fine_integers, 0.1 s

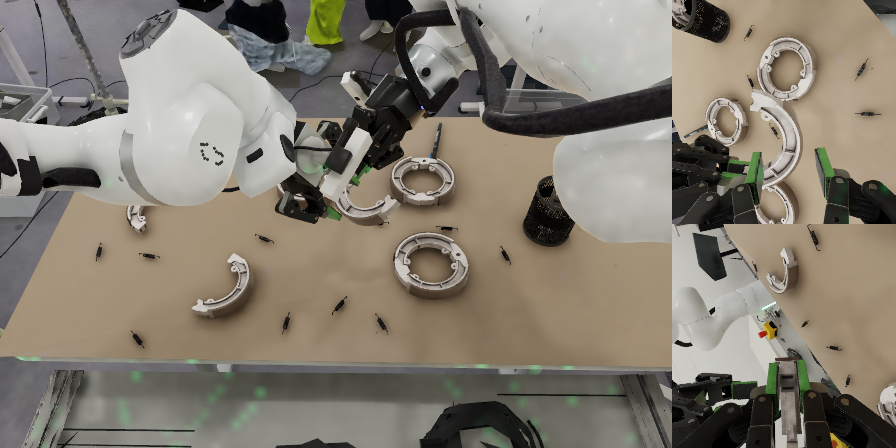R 461 -10 159, -59 62 -51, 19 -51 -84, 14. L 373 3 193, 19 -51 -84, -77 45 -45, 47. Camera -124 -6 705, 66 2 -75, 1 -100 -2
46145,-977,15918,-20798,-5881,5728,1366,37303,307,19256,13603,-26216,8641,4659

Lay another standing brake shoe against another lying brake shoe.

46047,-875,16122,-20747,-5861,5748,9,37313,311,19279,13608,-26213,8641,4707
